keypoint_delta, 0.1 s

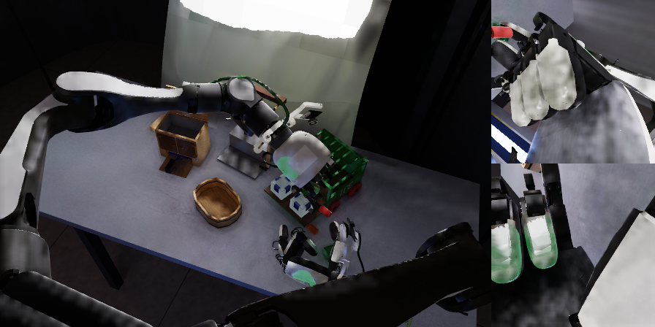R 133 813 478, 2 32 95, 100 -7 0, 89, tips 27 131 78, 29 18 88, 26 77 6, 42 73 -5, 58 70 -17. L 129 726 547, 9 99 5, 65 -2 -76, 25, tips 19 -93 72, 21 -47 86, 10 -74 11, 26 -74 1, 43 -74 -10. Camera 880, 0 77 63, 100 0 0

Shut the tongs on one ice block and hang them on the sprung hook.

R499501501492499500504500502t500499500i500500500 L498500500487500518519500481t500500500
